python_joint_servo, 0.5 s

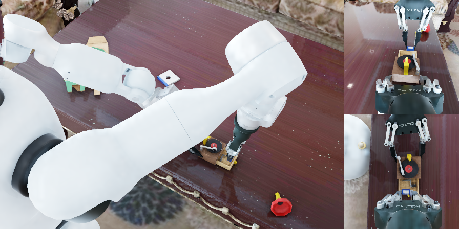R joints 52 61 -135 82 62 -1 -35, 483 -282 48, -1 13 -99, 100 3 0, 23. L joints -4 -73 71 -70 -55 12 20, 487 -192 15, 10 -76 -64, -99 -13 0, 69. Camera -165 -493 1064, 52 34 -78, 54 -84 0
right.servo_j([0.913, 1.060, -2.352, 1.433, 1.077, -0.011, -0.618])
right.gripper.move(0.023)
left.servo_j([-0.073, -1.273, 1.235, -1.215, -0.963, 0.210, 0.347])
left.gripper.move(0.069)

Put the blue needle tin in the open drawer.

right.servo_j([0.879, 1.068, -2.345, 1.415, 1.081, -0.012, -0.600])
right.gripper.move(0.016)
left.gripper.move(0.027)
